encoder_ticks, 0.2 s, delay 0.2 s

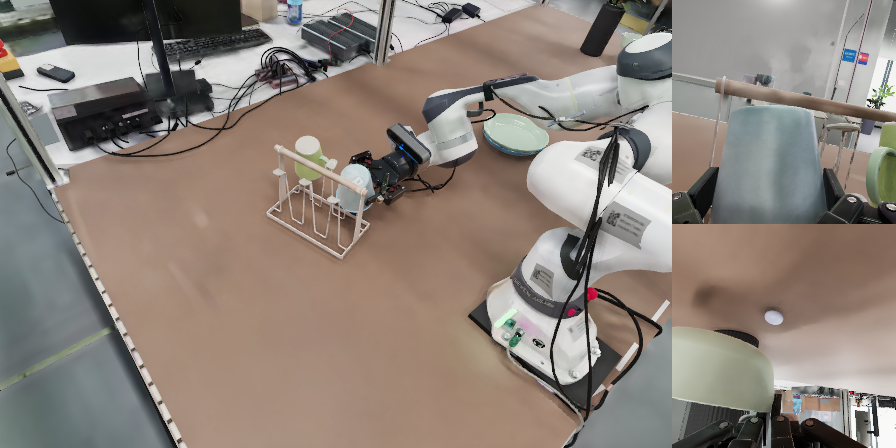R joints 44 -75 -110 -129 -11 140 75, 405 -881 107, 74 50 -44, -59 80 -9, 5. L joints -87 75 57 -130 17 121 -144, 426 635 107, -2 100 3, 98 2 20, 85. Camera -56 1150 762, 48 -47 -74, -63 -77 7
2550,1198,800,584,1918,3645,2903,5,1061,2900,2698,569,2244,3421,414,85

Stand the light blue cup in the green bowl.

2535,1308,839,310,2002,3846,3052,0,978,2823,2800,492,2291,3406,466,45
